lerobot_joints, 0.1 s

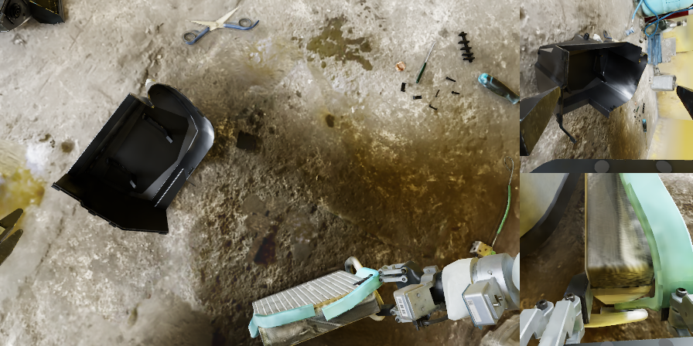R joints 13 13 -101 102 15 20 -38, 185 -255 190, -20 57 -80, 95 31 -1, 44. L joints -26 -42 162 -111 165 -32 83, 320 297 268, 80 -41 -44, 28 -39 87, 100. Camera 306 8 878, 14 -11 -98, -1 -99 11
{"right_j1.pos": 13.1, "right_j2.pos": 12.6, "right_j3.pos": -101.4, "right_j4.pos": 101.7, "right_j5.pos": 14.6, "right_j6.pos": 19.6, "right_j7.pos": -37.9, "right_grip.pos": 43, "left_j1.pos": -25.7, "left_j2.pos": -42.1, "left_j3.pos": 161.9, "left_j4.pos": -111.1, "left_j5.pos": 164.7, "left_j6.pos": -31.5, "left_j7.pos": 83.0, "left_grip.pos": 99}

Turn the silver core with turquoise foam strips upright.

{"right_j1.pos": 13.3, "right_j2.pos": 12.4, "right_j3.pos": -101.3, "right_j4.pos": 101.8, "right_j5.pos": 14.6, "right_j6.pos": 19.6, "right_j7.pos": -37.6, "right_grip.pos": 1, "left_j1.pos": -25.7, "left_j2.pos": -42.1, "left_j3.pos": 161.9, "left_j4.pos": -111.1, "left_j5.pos": 164.7, "left_j6.pos": -31.5, "left_j7.pos": 83.0, "left_grip.pos": 100}
